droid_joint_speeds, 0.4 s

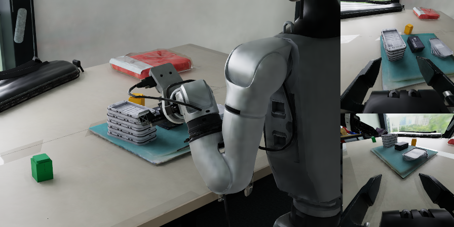R joints 16 -35 -14 -1 29 -6 65, 217 -174 34, 58 78 -23, 79 -61 -5, 82. L joints -10 10 8 -53 -41 82 21, 286 110 86, 87 -19 -46, -16 -98 11, 75. Camera -626 849 550, 71 -60 -37, -65 -76 0

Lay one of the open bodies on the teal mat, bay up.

[0.00, 0.00, 0.00, 0.00, 0.00, 0.00, 0.00, 0.00, -0.74, -0.38, 0.05, 0.59, 0.00, 0.24, 0.80, 0.09]
